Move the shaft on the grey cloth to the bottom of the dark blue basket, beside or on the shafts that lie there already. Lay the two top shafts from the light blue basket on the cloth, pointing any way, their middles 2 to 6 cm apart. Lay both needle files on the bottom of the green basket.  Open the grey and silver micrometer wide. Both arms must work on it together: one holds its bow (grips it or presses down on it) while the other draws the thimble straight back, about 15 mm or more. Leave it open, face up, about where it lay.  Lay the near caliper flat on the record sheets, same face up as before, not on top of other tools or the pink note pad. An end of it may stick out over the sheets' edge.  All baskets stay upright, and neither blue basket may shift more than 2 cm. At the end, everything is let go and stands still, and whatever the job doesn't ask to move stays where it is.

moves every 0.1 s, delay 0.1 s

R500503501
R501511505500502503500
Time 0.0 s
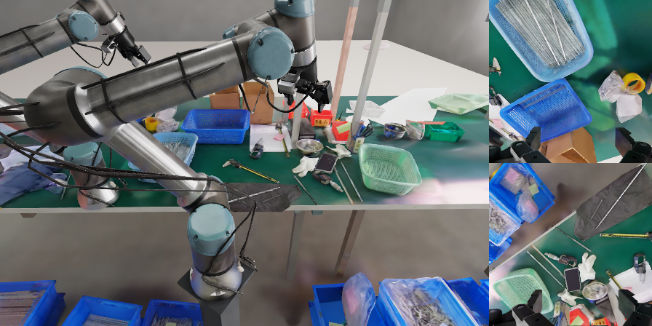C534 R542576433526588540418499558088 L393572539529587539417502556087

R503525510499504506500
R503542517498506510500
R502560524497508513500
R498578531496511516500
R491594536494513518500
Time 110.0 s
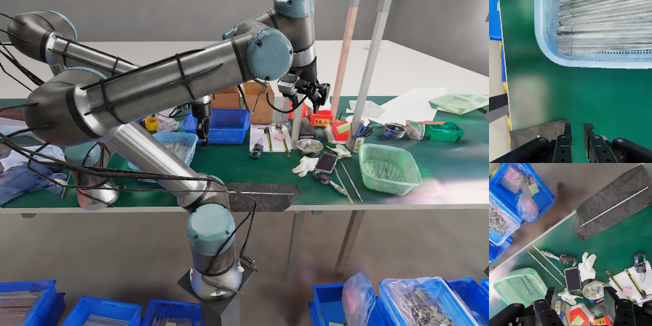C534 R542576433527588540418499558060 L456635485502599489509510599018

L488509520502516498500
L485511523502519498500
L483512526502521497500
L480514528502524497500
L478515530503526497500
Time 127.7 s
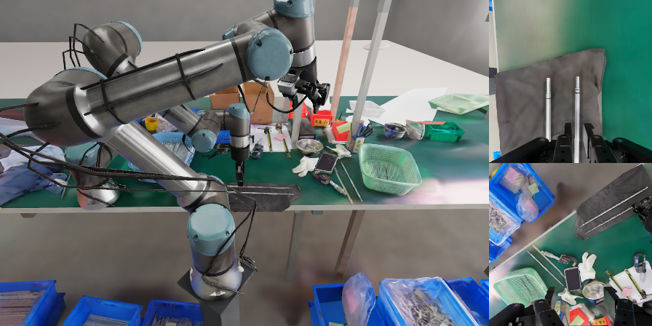C534 R542576433527588540418499558060 L492670467501599489506511599017

L464440546
L459440552
L456442554
L466455542500500499540
L465455543500500499540
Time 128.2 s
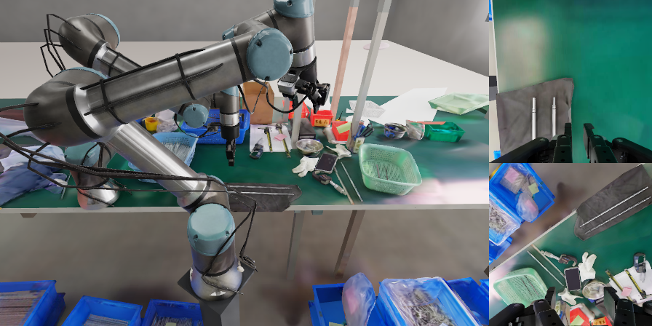C534 R542576433527588540418499558060 L482653480501599489506511599017

L464455544500500499540
L461451548500500500540
L458447551500500500530
L468457540500500500516
L478469528
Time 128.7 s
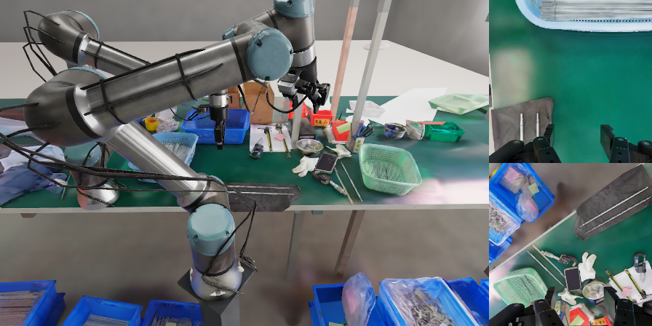C534 R542576433527588540418499558060 L471640493501599489506511599057

L487481516
L494489509
L497493505
L499495503
L500496502
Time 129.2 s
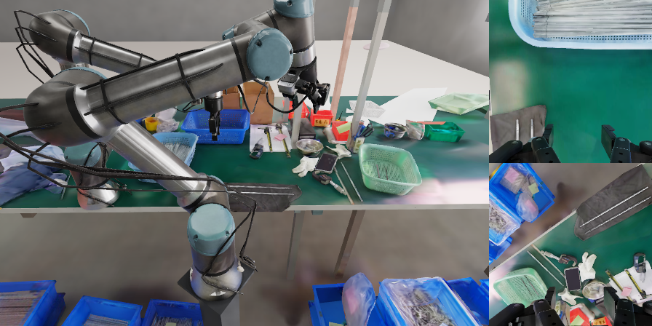C534 R542576433527588540418499558060 L466635498501599489506511599060

L500496501
L500497501
L500498500
L500498500
hold
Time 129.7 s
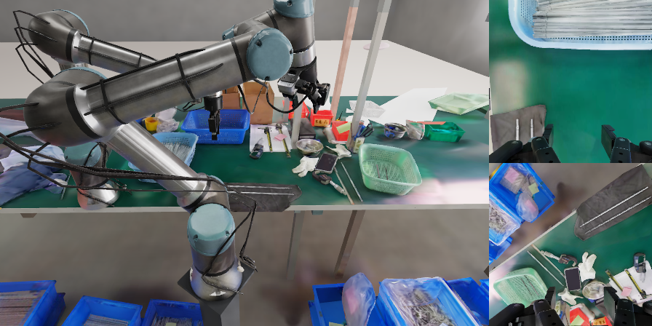C534 R542576433527588540418499558060 L466634499501599489506511599060

hold
hold
hold
hold
hold
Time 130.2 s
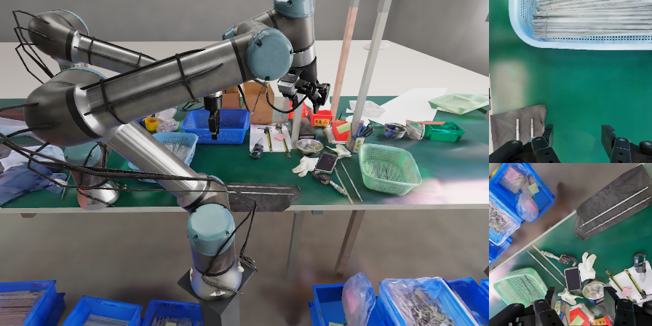C534 R542576433527588540418499558060 L466634499501599489506511599060

hold
hold
hold
hold
hold
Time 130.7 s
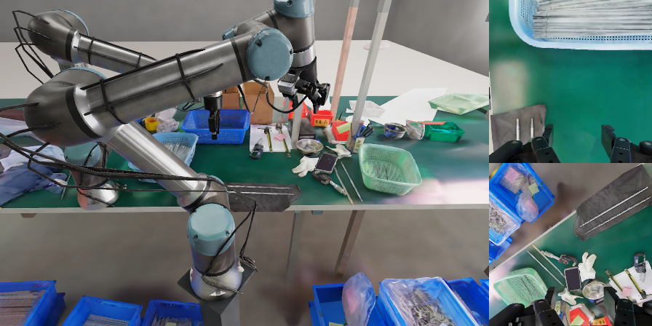C534 R542576433527588540418499558060 L466634499501599489506511599060

done
